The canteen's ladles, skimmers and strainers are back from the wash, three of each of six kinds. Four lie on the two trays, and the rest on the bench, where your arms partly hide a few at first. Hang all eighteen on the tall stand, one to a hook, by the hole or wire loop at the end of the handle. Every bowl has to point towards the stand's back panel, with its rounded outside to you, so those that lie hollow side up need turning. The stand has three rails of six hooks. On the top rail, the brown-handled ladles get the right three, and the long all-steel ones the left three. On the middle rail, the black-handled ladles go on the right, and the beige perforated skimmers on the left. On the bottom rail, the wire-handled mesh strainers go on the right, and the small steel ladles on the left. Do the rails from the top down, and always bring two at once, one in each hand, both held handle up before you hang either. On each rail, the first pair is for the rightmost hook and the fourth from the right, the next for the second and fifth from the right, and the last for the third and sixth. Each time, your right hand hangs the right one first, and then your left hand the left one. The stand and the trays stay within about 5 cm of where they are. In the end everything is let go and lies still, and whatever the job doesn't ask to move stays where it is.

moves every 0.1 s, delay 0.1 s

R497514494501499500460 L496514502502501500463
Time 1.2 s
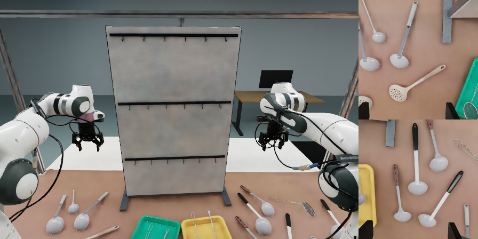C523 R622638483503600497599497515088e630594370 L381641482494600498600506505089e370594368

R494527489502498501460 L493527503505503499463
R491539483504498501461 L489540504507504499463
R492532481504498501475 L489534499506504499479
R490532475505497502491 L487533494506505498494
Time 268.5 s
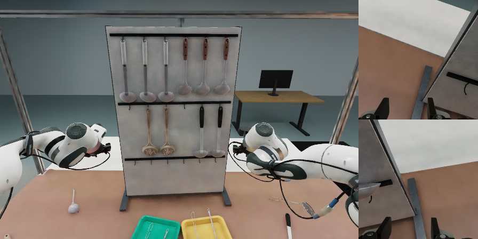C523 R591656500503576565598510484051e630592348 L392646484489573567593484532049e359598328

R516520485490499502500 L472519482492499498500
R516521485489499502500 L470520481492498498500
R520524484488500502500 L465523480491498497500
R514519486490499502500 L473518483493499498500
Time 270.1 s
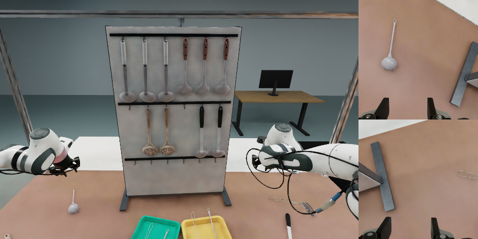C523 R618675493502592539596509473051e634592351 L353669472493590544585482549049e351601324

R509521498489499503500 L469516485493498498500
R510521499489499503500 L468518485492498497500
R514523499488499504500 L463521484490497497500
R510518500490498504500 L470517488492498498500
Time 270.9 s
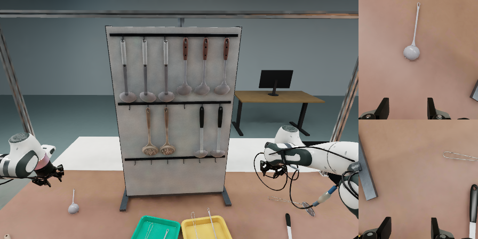C523 R631686490500597524595508469051e635592357 L334679464499594533581481556049e349602324

R511519501490499504500 L464517495490497499500
R512520501489499504500 L462518495489497499500
R515522499488499504500 L456520493488497499500
R510517501490499504500 L463516495490498500500
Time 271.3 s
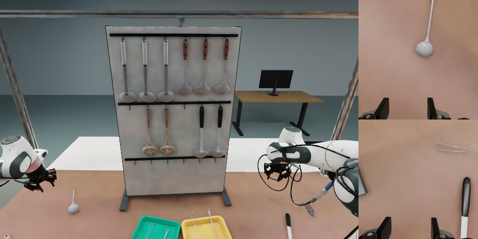C523 R637691488500599517594506466051e635593362 L325684461501596527578482560049e349600328

R511518502490499505500 L462517495490498499500
R511519501489499505500 L461518494489497499500
R515522500488499505500 L456521492488497498500
R510518502490499505500 L463516494490498499500
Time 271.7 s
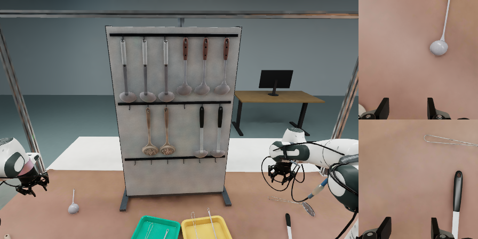C523 R644695487499600509593505464051e635593367 L315690459504598520576484563049e349599334

R510519502490499505500 L462517494490498499500
R511520502490499505500 L461517494489497499500
R513522500489499506500 L457520493488497498500
R509518501491499506500 L465515496490498499500
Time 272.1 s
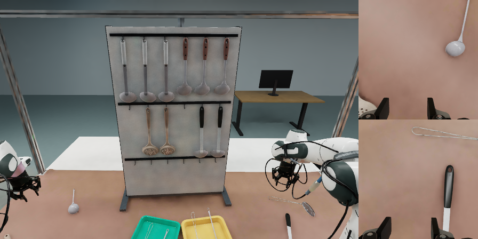C523 R650700486497600501592503462051e635595373 L305695455507599514573485567049e349597341

R510520502491499506500 L463516496489498500500
R510522501490499506500 L462517496489498499500
R511524500489500506500 L457519493488498498500
R507520502491499506500 L463515495489499500500
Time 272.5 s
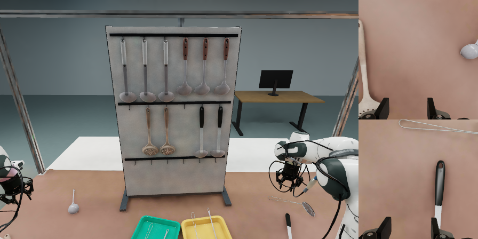C523 R656706485496600494592501460051e635597379 L296701453511599509570486570049e350595351

R507522502492499506500 L461517494488499501500
R507524501492499506500 L461518495488498500500
R509526499491500506500 L457522493487498499500
R504521500492499506500 L462518494488499500500
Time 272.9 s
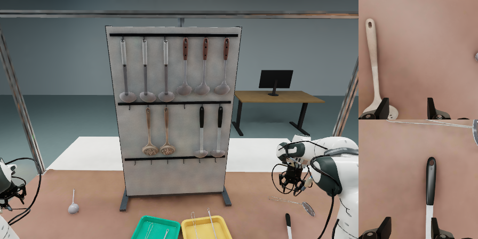C523 R662712483495599487591499458051e636599385 L287706451515599504567487573049e352596366

R503522501492499506500 L460522492487499501500
R502524501493499507500 L461526491487499501500
R503526500493499507500 L459530488487498499500
R500522501494499506500 L466525490489499499500
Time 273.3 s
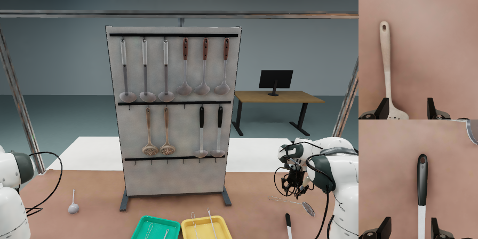C523 R666717482494598482590498457051e637602390 L277712448516599497564492576049e355599383

R499524500494499506500 L470530490489500499500
R497526499495499506500 L474532491490500499500
R496527498495499507500 L477533492491500498500
R495522499496499507500 L482527493492500498500
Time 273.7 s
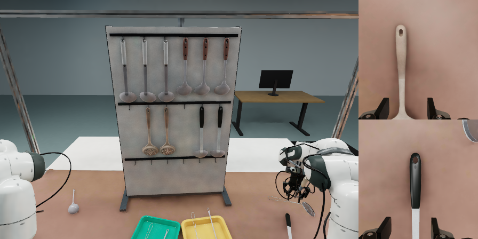C523 R669724480493597477590496457051e637604394 L270720446517598491563496578049e354605396

R494520501497499506500 L487525494493501498500
R492518502498499506500 L492523496495501498500
R490517503499499506500 L496522497496501499500
R490516503499499506500 L496520497496501499500
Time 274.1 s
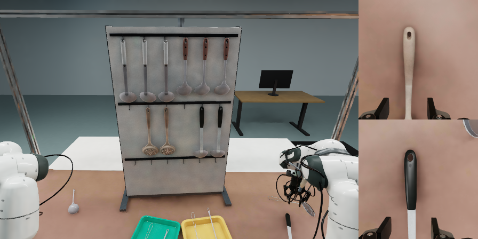C523 R669728479492596475590496456051e638606397 L268726444518598488562498578049e352609401

R491516504500499505500 L495518497497501499500
R491515504500498505500 L495517497497501500500
R491515504500498505500 L494517497497501500500
R490515503500499505500 L493517498497502500500
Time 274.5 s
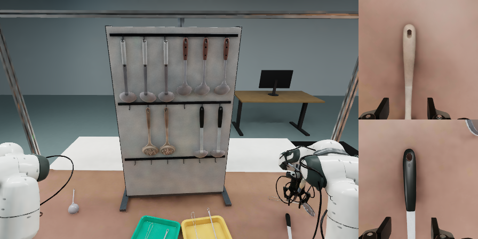C523 R670730478492596474590496457051e638606398 L268730443520597487562498579049e351611403

R490515503501499505500 L493518498
R490513504501499506500 L493516499
R490511503501499506500 L493512499
R490510503501499506500 L493510500
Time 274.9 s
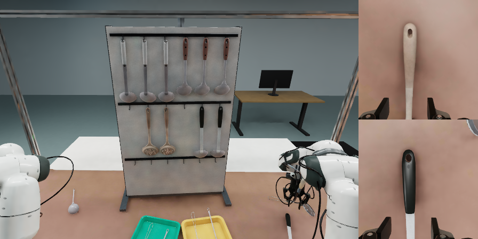C523 R670732478492596474590496456051e638607399 L268732443520597486562498579049e350612404

R490509503501499505500 L493508500
R489508503501499505500 L493507500
R489508503501498505500 L493507500
R491508502500499504500 L494507500
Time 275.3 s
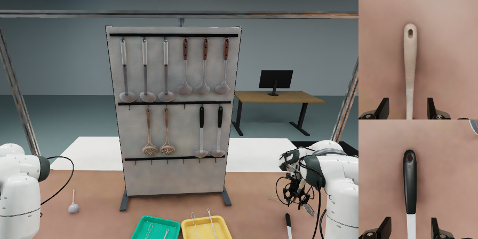C523 R669733479490596474590498457051e638607399 L268733442520597486562499578049e350612405

R494506502500499503500 L495506500
R497503501 L497504500
R499500502
R500498502
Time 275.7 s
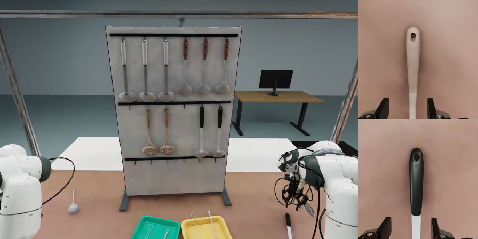C523 R667735479488596474591500457051e638608400 L266735443519597484563501577049e350614407

R500497502 L501497500
R500498502 L501497500
R500498501 L502497500
L502498500
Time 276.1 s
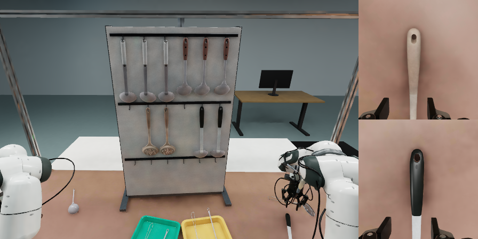C523 R667734479488596475591500458051e638608400 L266735443519597484563501577049e350614407

L503498500
L503498500
L503498500
L503498500
L503498500
L503498500
L503498500
L503498500
L503498499
L503499499
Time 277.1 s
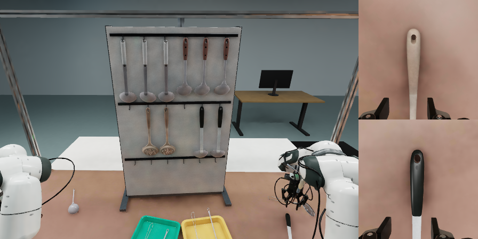C523 R667734479488596475591500458051e638608400 L266734443519597484563500577049e350614407

L503500498
L502501498
L502501499
hold
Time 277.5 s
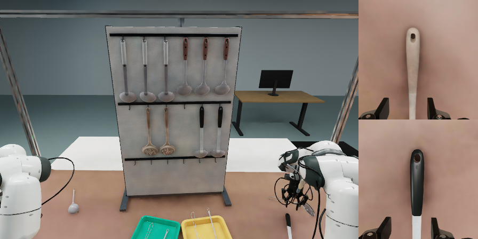C523 R667734479488596474591500458051e638608400 L266734443519597485563500578049e350614407

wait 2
R499514496 L503514498
R497528492 L506529495
R497530491 L506530495
R497540490 L503539494
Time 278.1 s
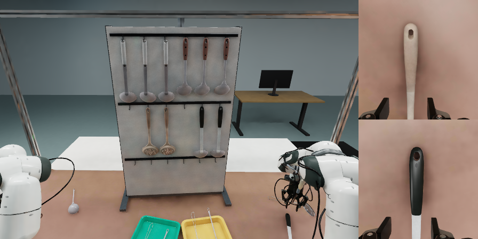C523 R666738477487595473590500457051e638609401 L270738442521597484563499578049e350614407

R497543490 L500542493
R498540491 L496540493500501503500
R498536492 L494539492499501503500
R498530493 L492536493499501503500
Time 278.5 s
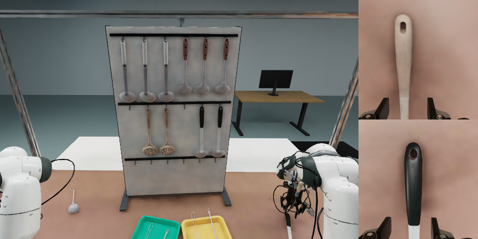C523 R666748474487595472590499457051e638611404 L273747440521597485563498578049e349615408

R498525495 L491532494499501503500
R499519497 L489525495499501503500
R499516497503500500500 L489523495
R499515498503500500500 L489521496
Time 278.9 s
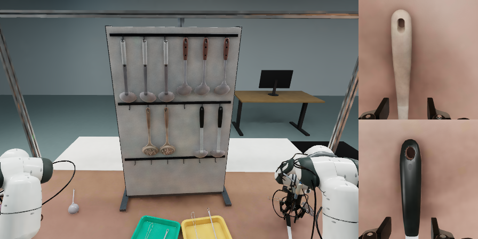C523 R665753473487595472590499457051e638613406 L274752439521597485563498578049e349617410

R499515498503499500500 L490521496
R499515498 L490521496
R499516497 L490522495
R499516497 L489522495
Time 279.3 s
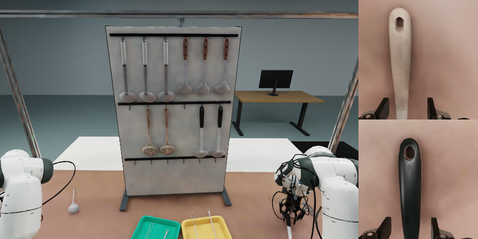C523 R665756472487595472590500457051e638614407 L275755439520597486563498578049e349618411

R500514498 L489520495
R500511499 L488517496
R501509499 L488515497
R500507500 L488513497
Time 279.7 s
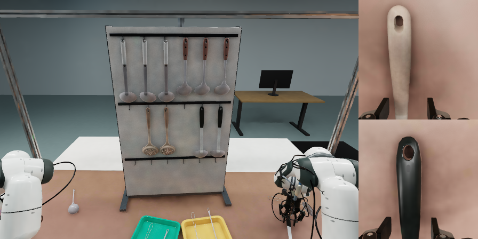C523 R664758472487595472590499457051e638614408 L275757439520597485563498578049e348619412

R500506500 L488512497
R500506500 L488512497
R500506500 L489511497
R500505499 L492508499
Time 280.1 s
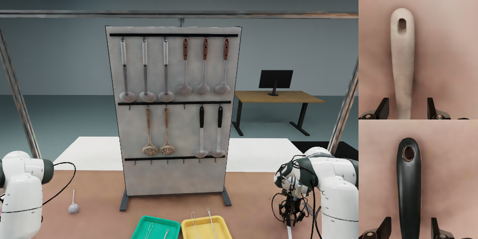C523 R664758472487596473590500457051e638614408 L273759438519597485563499577049e348620412

R500504499 L494504501
L497501503
L499498503
L500497502
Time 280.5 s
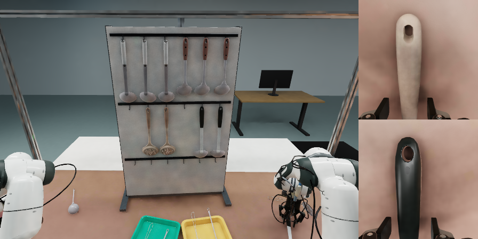C523 R664760472488596474590500457051e638614408 L271760438518597484564501577049e347622414

L501497500
L502498499
L503498499
L503498499
L503498499
L503498499
L503498499
L503498499
L503498499
L503498499
L502498499
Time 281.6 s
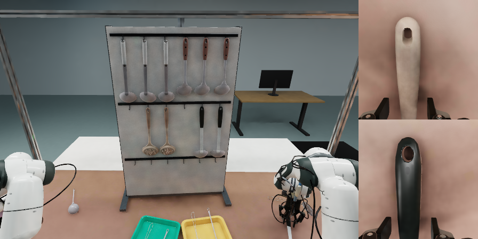C523 R664760472488596474590500457051e638614408 L271760438518597484564501577049e347622414

L502498499
L501498499
L501498499
R500499500500501500460 L501498500500500500460
R500499500500501500460 L501498500500500500460
R500499500500500500460 L501498500500500500460
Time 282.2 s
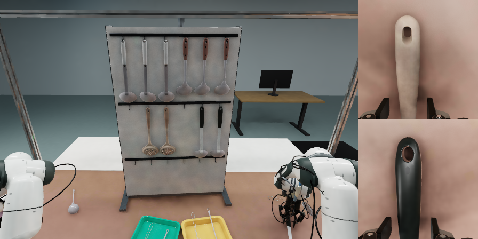C523 R664760472487596475590500457036e638614408 L272760438518597484564500577033e347622414

R500499500500500500464 L501499499500500500467
R500499500500500500476 L500500499500500500480
R500499500500500500476 L500500499500500500480
R500499500500500500476 L499500500500500500480
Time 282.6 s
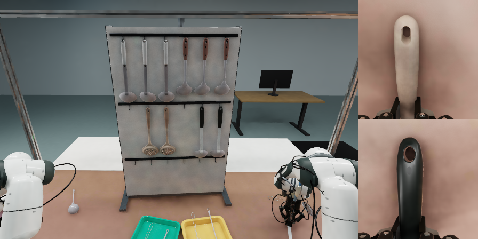C523 R664759472487596475590501457024e638614407 L272760438519597485563500577020e347620413

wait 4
R500487500 L499488500
R500476500 L499476501
R500464499 L500465501
R500457496 L501458500
R502453493 L502456499
R504453491497500498490 L503457499
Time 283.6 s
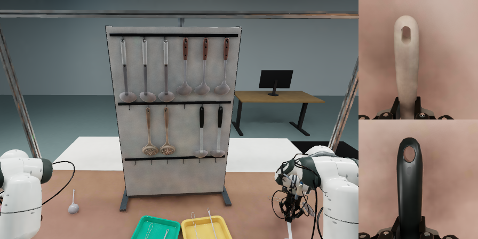C523 R663750474486596477590503457024e638610403 L271750439519597487563498577020e348616409

R504466490497500497490 L504470498
R504480490497500497490 L504483498
R504492490497500497490 L504494497497501501490
R504499489496500497490 L503500497496501501490
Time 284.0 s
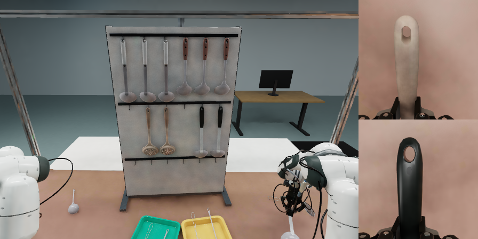C523 R663742475485596478590504457024e638607399 L271742439520597488563497578020e350612405

R505500488496500497490 L502501497496501501490
R505500489496500497490 L501500498496501502490
R504500491497500497490 L500500499497501502490
R502500494498500498490 L499500499
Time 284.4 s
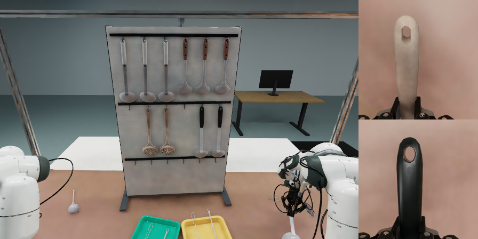C523 R665742473487596475590502457024e638607399 L272742439519597485564499577020e350612405

R500499497 L498500499
R498499499 L497501498
L497501498
L498501499
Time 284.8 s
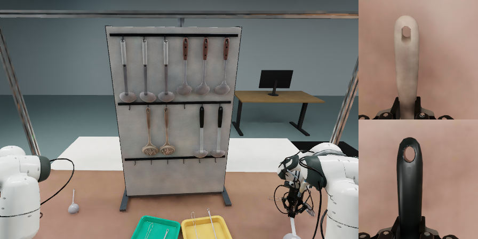C523 R664742472488596474590500457024e638607399 L272742438519597484564500577020e351612405

L498501500
L498501501
L498501501
L498501501
L498501501
L498501501
L498501501
L498501501
L498501501
L499501501
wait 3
R498485501 L502486502
R495470501 L504471504501501500490
R482455503502499499490 L516456513504502501490
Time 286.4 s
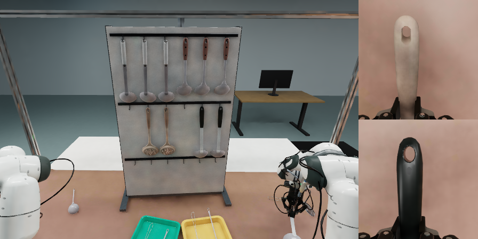C523 R664740471488596474590500457024e637605396 L271741438517597483565502576020e352611403

R471445505504499499490 L530443520508502502490
R455444507506499499490 L548438529512503502490
R445447506507499499490 L562439532515504501490
R458466502506499499490 L554458522514503499490
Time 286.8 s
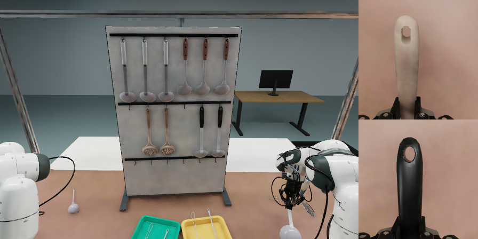C523 R654724474489597478591501458024e636600388 L276726446508599486568504573020e355604394

R457469501506499499490 L556463522516504499490
R456469502506499499490 L556464523516505500490
R449464506507498498490 L560458529517505501490
R442458508508498498490 L567452536519506501490
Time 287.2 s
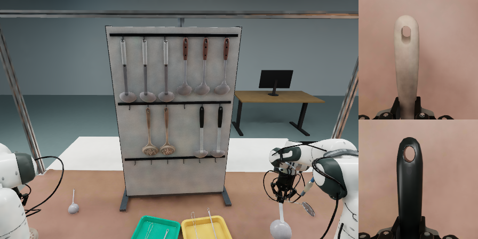C523 R641713475490598484592503460024e634596378 L288716454503600496572500569020e356597376

R457468506506498498490 L554461527516504499490
R457467504506499499490 L552460525516505499490
R457466505506499499490 L551459525515505501490
R449461507508499499490 L556455529516506503490
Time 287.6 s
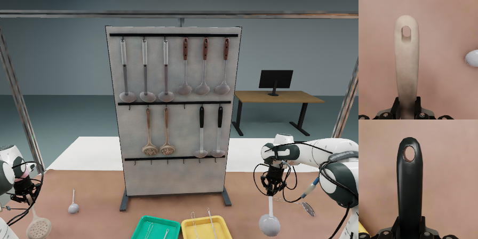C523 R626703477492599490592504462024e632594370 L302706463501600509576494564020e353595360

R442456508509498498490 L562450532517507504490
R439453509510497498490 L563448530517507504490
R439451511511497498490 L561447527517507504490
R439451513512497498490 L559446522517507504490
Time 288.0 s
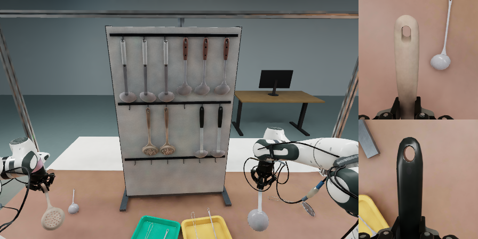C523 R608690477494600499594505465024e631593363 L319693475496597523582490557020e353595350

R440452515512497498490 L558446520517507504490
R439452516513497498490 L558446516517507505490
R438453518514496498490 L559447514516507505490
R437452519516496498490 L559447511516507505490
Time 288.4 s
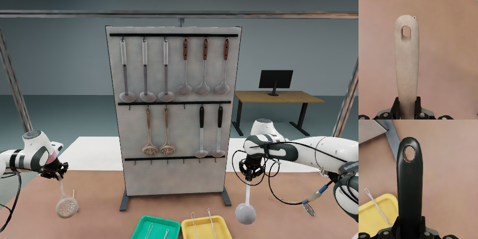C523 R591676479497599511595506470024e630592358 L337679484493592538587487548020e354595343

R436452520517496498490 L559447509516506505490
R435452520518496498490 L558447507516506506490
R434452519519495498490 L557447505516506506490
R433452519520494499490 L557447502516507506490
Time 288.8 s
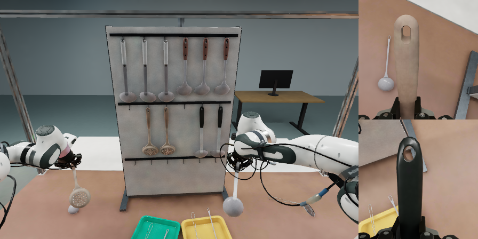C523 R574662481501596528597506475024e628592356 L356665490491585552591486538020e356596338

R432452519520494499490 L556447501516507506490
R432452519521494499490 L556447498516506506490
R432452519521493499490 L555447496516506507490
R429452520521493499490 L555447494516506507490
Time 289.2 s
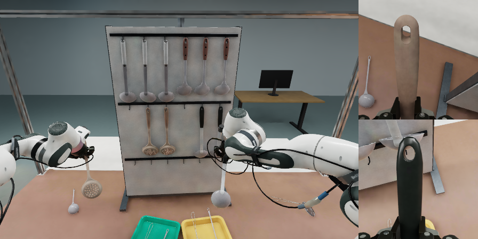C523 R557648483503588548598506482024e626592355 L375651492491576565595488528020e358597334

R428454522521492499490 L554446494516506507490
R425455524522492499490 L554445494516505507490
R423457525522492499490 L553444494516505507490
R421458526521492499490 L553444495516505507490
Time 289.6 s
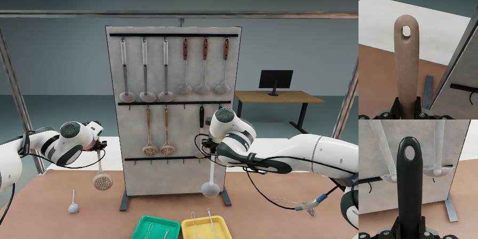C523 R540632485503573568599504490024e623593356 L394637491492565576598491518020e361597330

R439473523514494500490 L535458496512503505490
R438472524513493500490 L534458497512503504490
R438470530515493500490 L537455502512503505490
R430463534518492499490 L545449507514504506490
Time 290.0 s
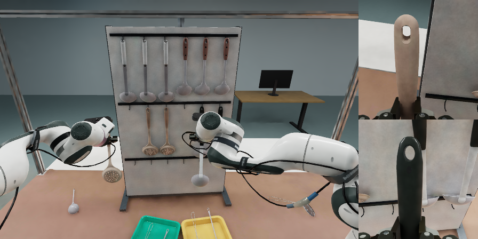C523 R526621489502559580600501497024e618594362 L408627490493555583599494512020e365597329

R432468538515493500490 L544451515513504505490
R439477540511494501490 L539459523512503504490
R450485541507495501490 L530468530509503503490
R463492536504497501490 L520479528506502502490
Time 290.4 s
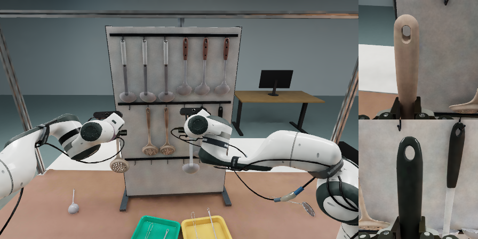C523 R512611496498546589600499503024e613596369 L421615492495544590600499506020e369597331

R471497534502498501490 L512485530504501501490
R476499531 L507487528
R479501530501498501490 L505488526
R481502528 L505488524
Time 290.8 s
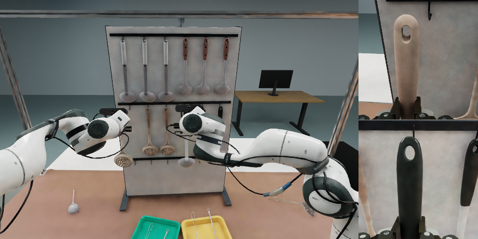C523 R508609502497543590600500503024e609599376 L423613499495543590600501505020e372595337

R482504526 L505489521
R483504524 L504489518503500499490
R484504523 L504489517503500499490
R484504523 L503490516
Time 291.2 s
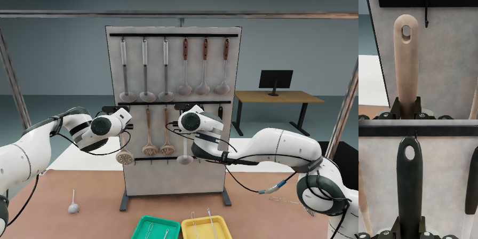C523 R507608506497542591600500503024e607601379 L424612503495542591600501505020e373594341

R484504523500498499490 L503490515
R485505520 L503490513
R486506517 L503491510
R487507514 L502491508
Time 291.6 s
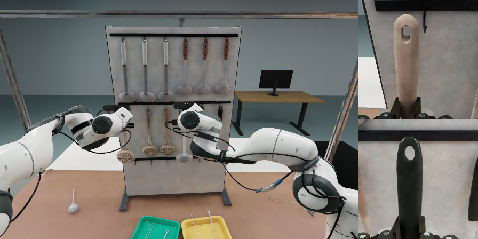C523 R506608508497541591600500504024e605602381 L425611505495542591600501505020e374594343

R488507513 L501492506
R489507512 L501492505
R490506512 L501492505
R492504510 L501493505
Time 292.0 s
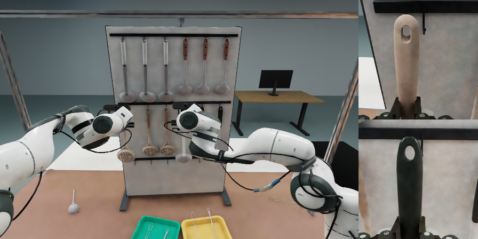C523 R504609510496542591600499505024e604603383 L425611506495541591600501505020e374594344

R495500507 L501495504
R498497503 L501498503
R500496500
R502497497
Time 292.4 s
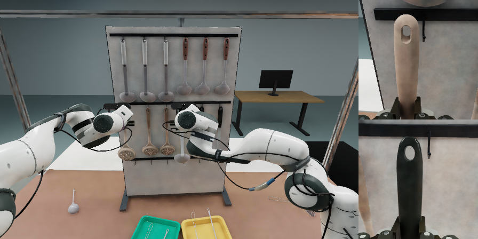C523 R503610512496542591600499505024e602605385 L425609507495540591600500505020e374594344

R502499497
R503500497
R503501497
R503501498
R503501498
R503501498
R503501498
R503501498
R503501498
R503501498
R503500498
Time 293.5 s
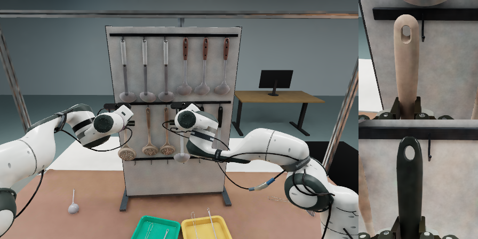C523 R503609512496542591600499505024e602605385 L425609507495540591600500505020e374594345

R502500499
hold
hold
hold
